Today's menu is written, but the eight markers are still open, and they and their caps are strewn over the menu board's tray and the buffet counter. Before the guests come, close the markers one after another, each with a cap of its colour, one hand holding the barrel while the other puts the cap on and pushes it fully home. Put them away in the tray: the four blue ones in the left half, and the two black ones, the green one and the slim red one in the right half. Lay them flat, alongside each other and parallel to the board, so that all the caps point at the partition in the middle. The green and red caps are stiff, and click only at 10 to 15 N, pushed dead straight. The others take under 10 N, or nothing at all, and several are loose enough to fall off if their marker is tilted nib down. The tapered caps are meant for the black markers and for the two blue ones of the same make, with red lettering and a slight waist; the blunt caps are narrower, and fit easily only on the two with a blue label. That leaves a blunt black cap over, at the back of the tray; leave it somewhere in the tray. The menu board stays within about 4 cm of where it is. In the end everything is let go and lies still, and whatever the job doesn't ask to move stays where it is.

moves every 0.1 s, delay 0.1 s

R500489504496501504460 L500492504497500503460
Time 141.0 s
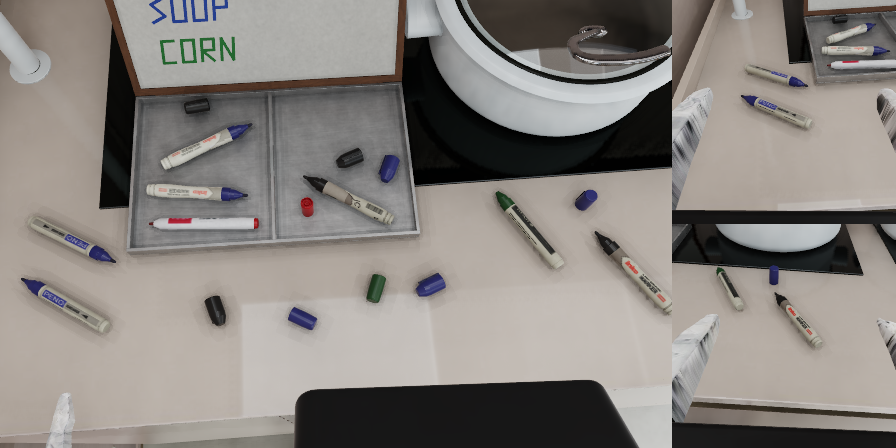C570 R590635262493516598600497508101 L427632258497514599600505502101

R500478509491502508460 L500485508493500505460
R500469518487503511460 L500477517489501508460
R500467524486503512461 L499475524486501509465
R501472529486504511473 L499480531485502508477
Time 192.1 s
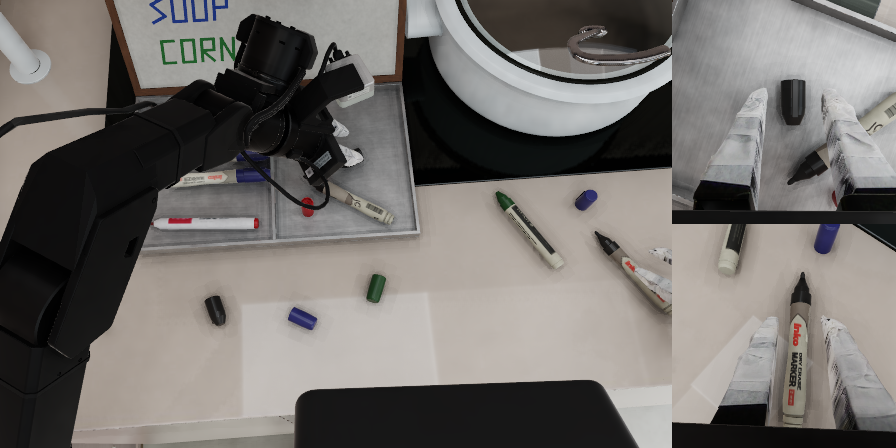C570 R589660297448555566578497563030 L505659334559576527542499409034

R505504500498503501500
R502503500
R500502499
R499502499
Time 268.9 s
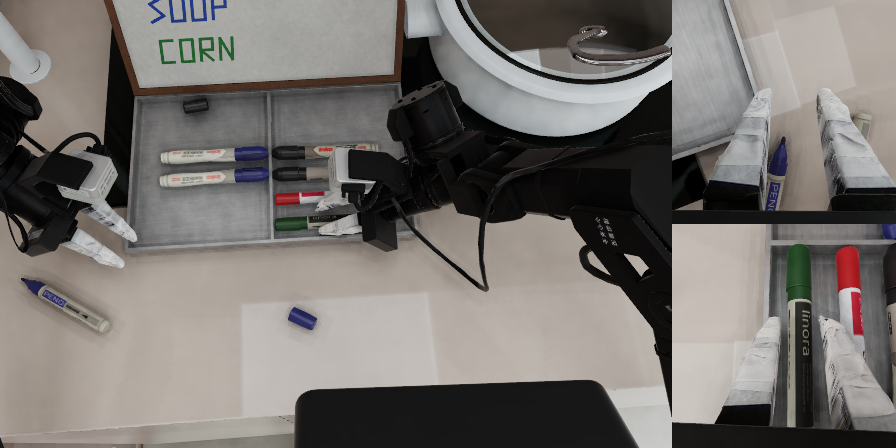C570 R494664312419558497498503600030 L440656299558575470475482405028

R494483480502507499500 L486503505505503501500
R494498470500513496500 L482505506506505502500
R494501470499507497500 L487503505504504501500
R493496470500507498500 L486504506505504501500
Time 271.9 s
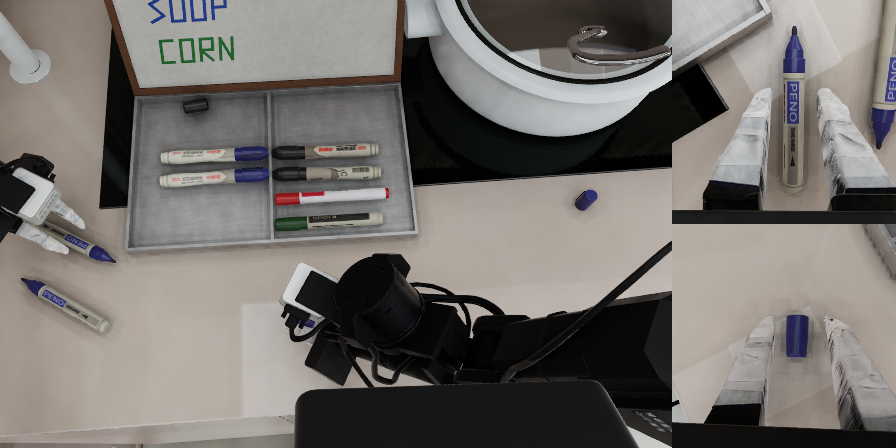C570 R488663283433567532543500590034 L422664305548585478457501410028

R503524499 L500520498
R502517500 L500516498
R501513501 L501513498
R501508501 L501507499
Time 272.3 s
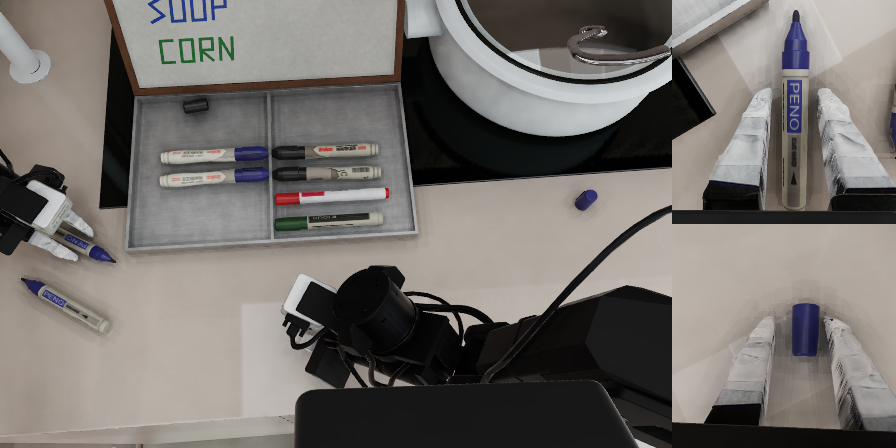C570 R488669282433568531543501590034 L422670305548585477457500410028

R502505501 L501503499
R502502501500500500466 L500501500500499500470
R502502501500500500466 L500500500500499500470
R502502501500500500480 L500500500500500500484
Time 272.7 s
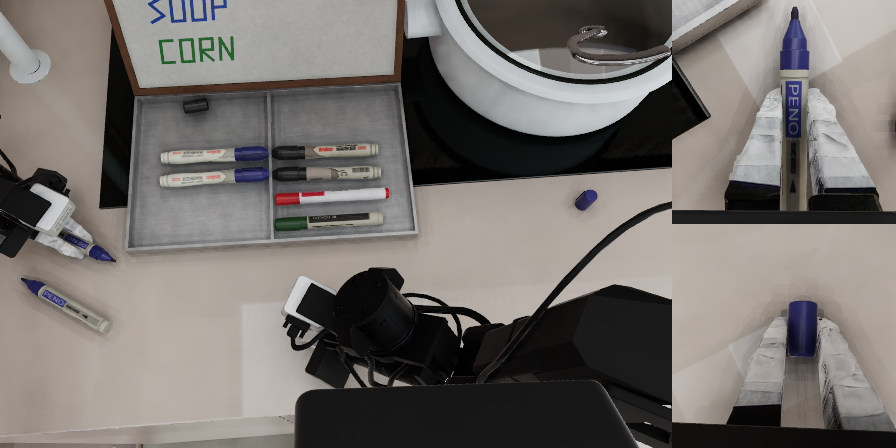C570 R488670282433568531543501590018 L422671305548585477457500410015

R502502501500500500484 L500500499500500500485
R501502501500500500484 L500500499500500500485
R501502500500500500484
R501490500 L500488500
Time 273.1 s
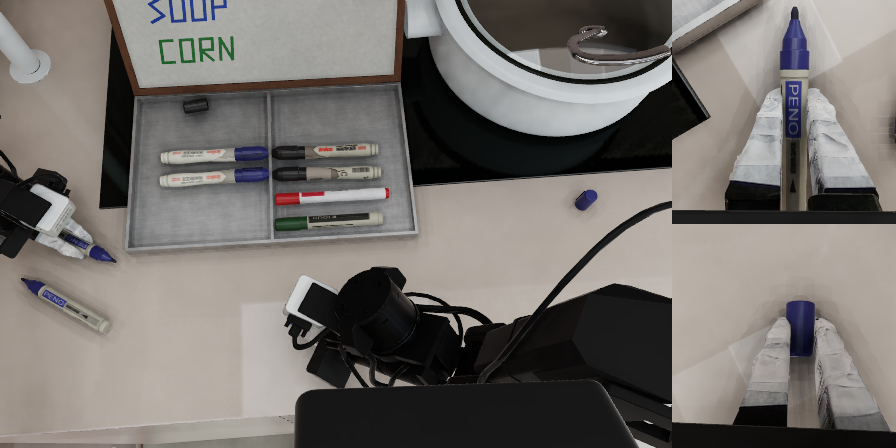C570 R488670282433567531543501590016 L422671305548585477457500410015

R501478500 L500476500
R499462500497501501490 L507463498502499500490
R495448502496502505490 L514456497505498500490
R492459503494502509490 L525467491507496499490
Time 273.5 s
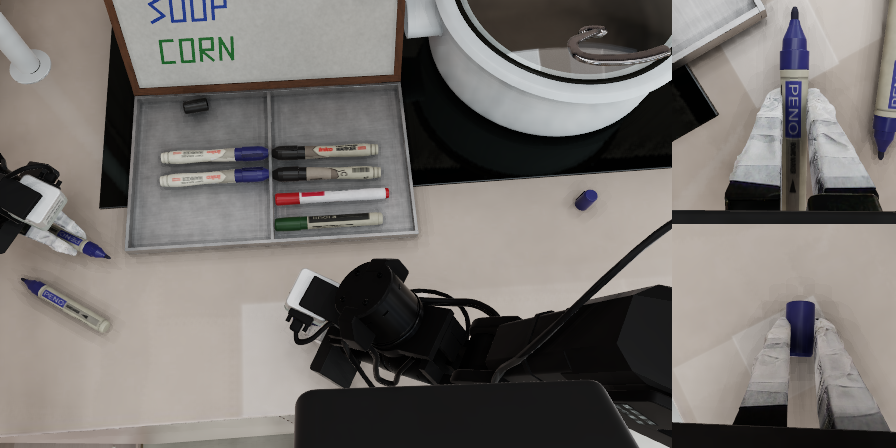C570 R490664282435571529544503590016 L423663304549584477458500409015

R491478502492502509490 L534480488509495498490
R494494501490503507490 L538488483508496498490
R495496502489503506490 L538486483508497498490
R493492503490503507490 L539484483509497498490
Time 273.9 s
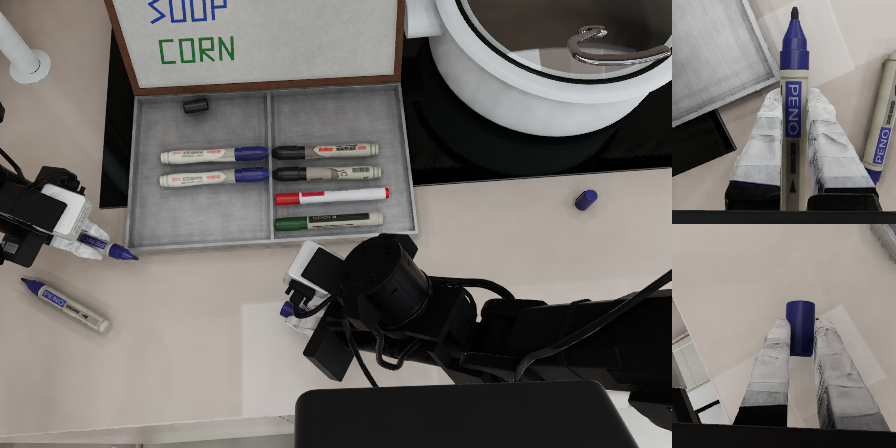C570 R487656281429567522545520587016 L434658300552585488467507406015

R492490504490503507490 L538484484509497498490
R493491503490502507490 L539486483509497497490
R494493503491502506490 L537488484509497497490
R495495503492503505490 L532490484508499498490
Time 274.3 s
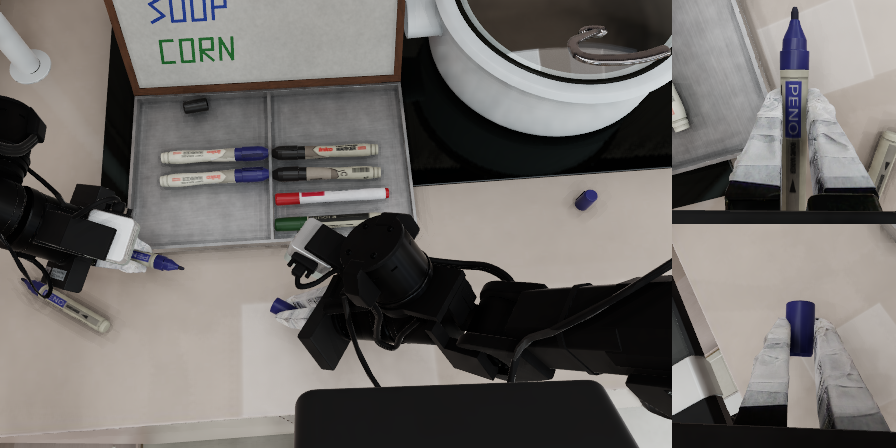C570 R485653282423563514546538580016 L450655295554584501476517404015

R495496502494502505490 L526491487507500498490
R493497502496501504490 L521493490505500498490
R491498503497501503490 L518495492503500499490
R491498503498501502490 L515497494
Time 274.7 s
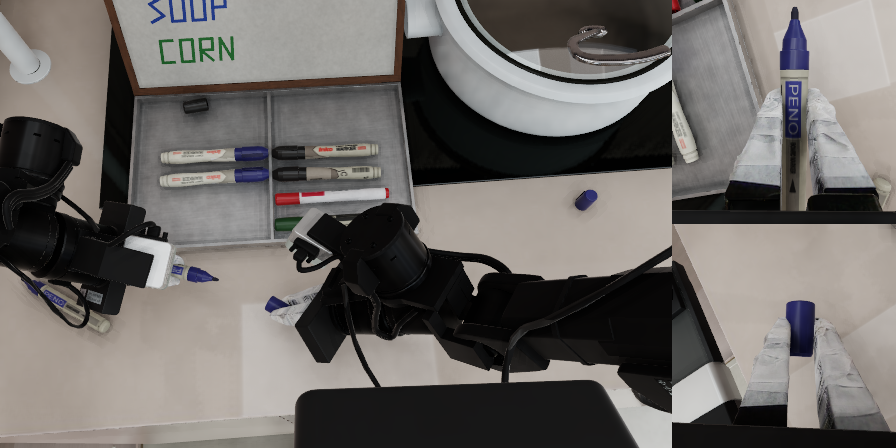C570 R483654282422561511546545576016 L457653292556583507478522405015

R492497503498501502490 L512498495502501499490
R493496502 L510498496
R493497501499500502490 L509498496
R493497501 L509498496502500500490
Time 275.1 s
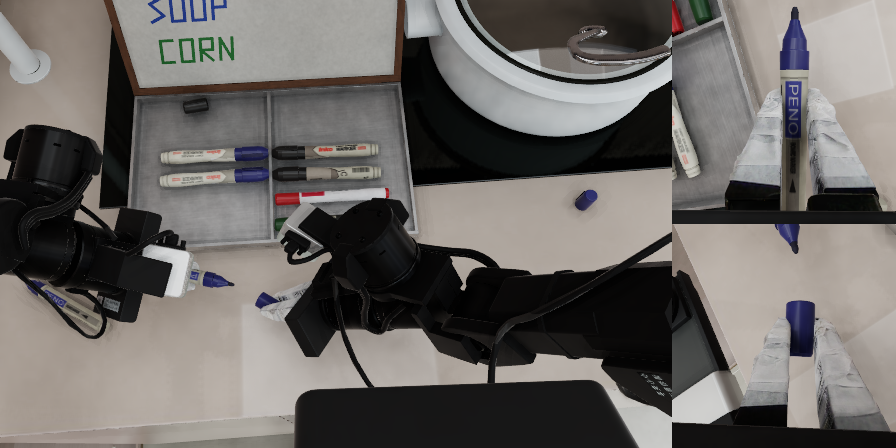C570 R481654283421560510546548575016 L461653291556582508479524405015

R493497501499500502490 L509499496
R494497501 L508499496
R496497500 L505499498
R497497500 L502499499
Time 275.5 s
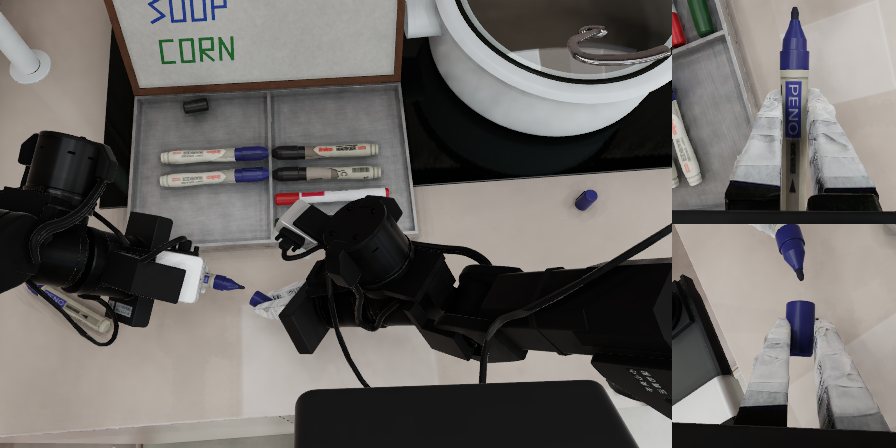C570 R479654283420560509546549574016 L464653290556582509479525405015

R498496500
R498496500
R498496500
R498497500
R499498500
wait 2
R501496501
R502493503
R501494503
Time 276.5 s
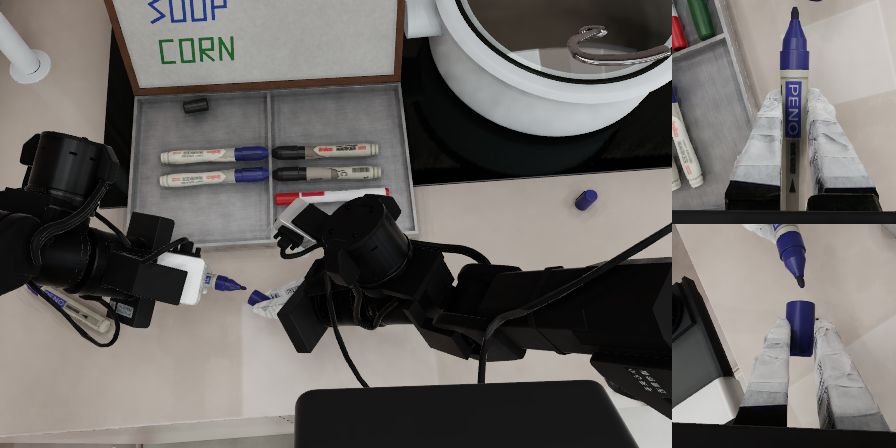C570 R479653283420560509545550574016 L464653290556582509479525406015

R498495503
R499498502
hold
hold
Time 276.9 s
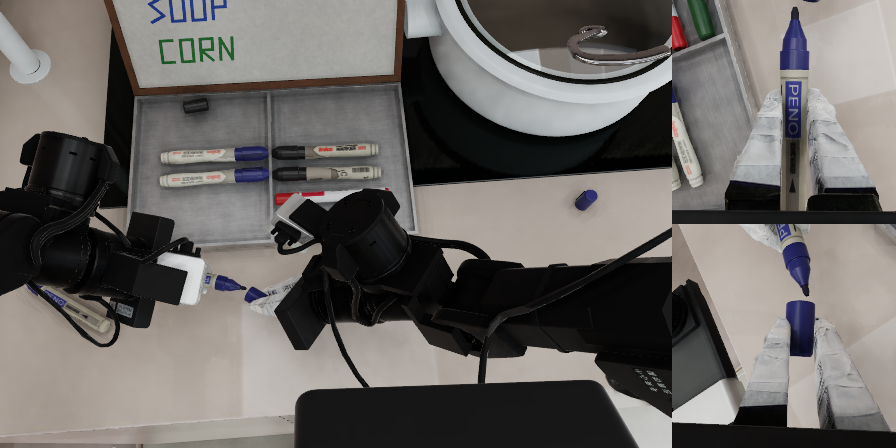C570 R478651284420559509545550574016 L464653290556582509479525406015

hold
R501501502500501500490
R502502503
R500501503
R497500504
R495500502
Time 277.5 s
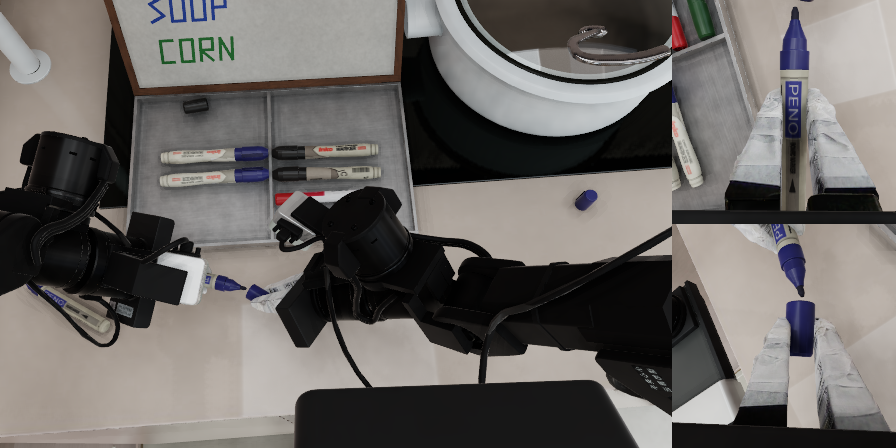C570 R479651285420559510545550574016 L464653290556582509479525406015

R493501502
R492503498
R492503495
R491502493
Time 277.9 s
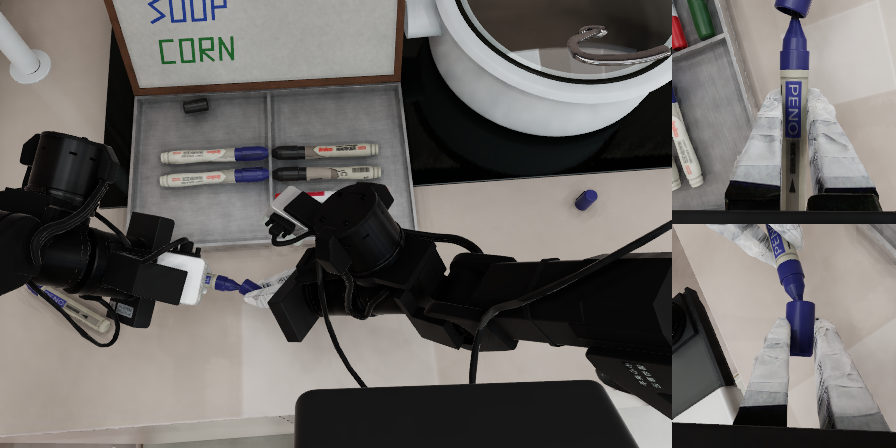C570 R477651285420559510546550574016 L464653290556582509479525406015

R490501494
R493499503
R496497510
R499496517
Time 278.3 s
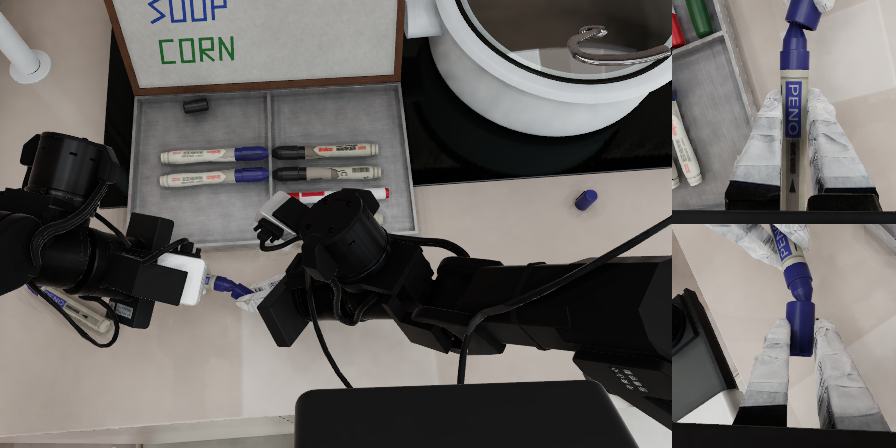C570 R475652285421560510547550573016 L464653290555583509479525406015

R501494522
R500494522 L501500498
R500495520502501501490 L500501497
R499495517502497501490 L499501495
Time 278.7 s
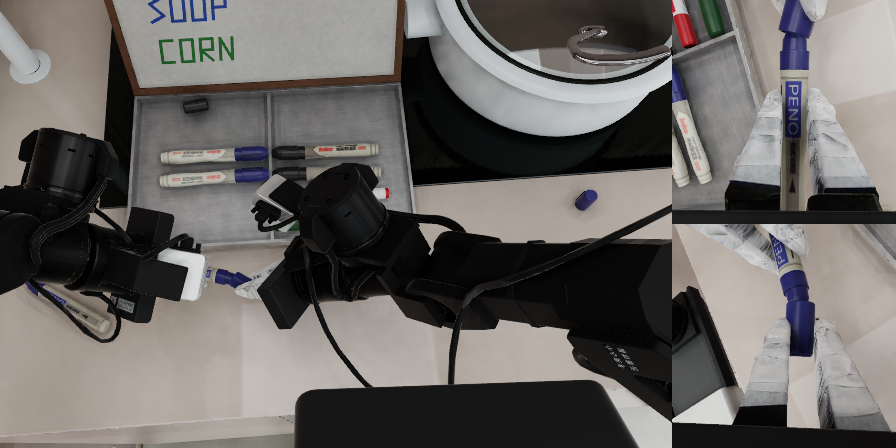C570 R474652288420560504543552574016 L464652291556582512479528406015

R498495515503494501490 L500501495
R496496512503492501490 L500501496
R495496509503490502490 L500501497
R495497506502490502490 L501501498
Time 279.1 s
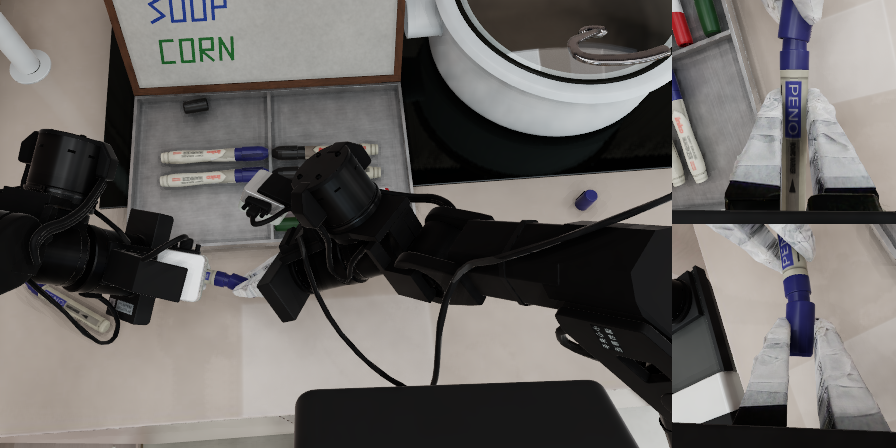C570 R473652288420560493532552579016 L464652291556582511479526406015

R496498504502491501490
R497499503502493501490
R497497503502497502490 L501499502501500499490
R498496502502500503490 L503498501
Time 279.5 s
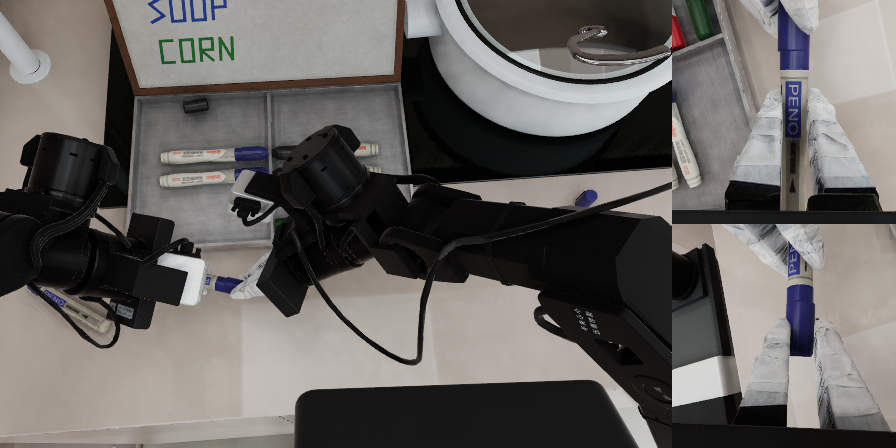C570 R472652287422560484522551583016 L464653289556582509479525405015

R496494502503501503490 L504497500501501498490
R495494503503501503490 L506496500501502497490
R495493504504501503490 L507496499500502496490
R494492505504501503490 L508495499500502496490
